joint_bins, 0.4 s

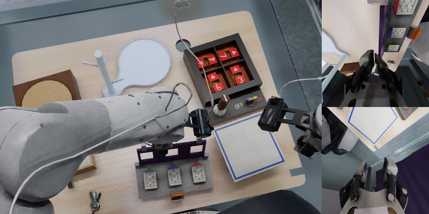R joints 97 -30 -95 -136 19 -9 75, 244 -320 239, 1 0 -100, 77 -64 1, 44. L joints -31 -97 47 -98 -21 -15 -38, 334 -4 133, 2 0 -100, -100 6 -2, 0. Camera 128 39 1029, 32 -7 -95, -21 -98 0

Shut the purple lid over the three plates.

128 128 128 128 128 128 128 89 120 127 120 91 121 160 135 0
